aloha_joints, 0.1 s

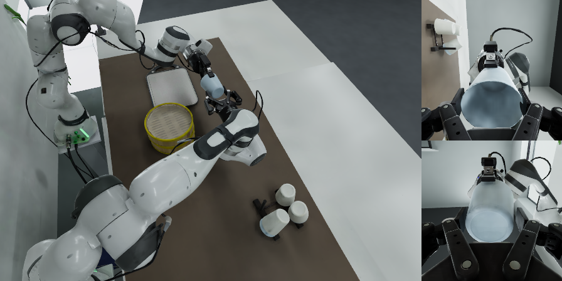R joints 1 37 26 -83 84 113 61, 639 89 301, -9 100 1, -100 -9 1, 69. L joints -10 19 4 -106 -96 94 36, 640 130 301, 9 -100 1, 0 1 100, 76. Camera 396 -576 1003, 18 53 -83, 95 -32 0
[-0.176, 0.324, 0.077, -1.854, -1.676, 1.642, 0.624, 0.85, 0.015, 0.650, 0.462, -1.445, 1.472, 1.979, 1.069, 0.78]

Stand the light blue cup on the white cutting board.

[-0.173, 0.331, 0.077, -1.843, -1.663, 1.641, 0.611, 0.40, 0.019, 0.650, 0.456, -1.445, 1.466, 1.978, 1.073, 1.00]
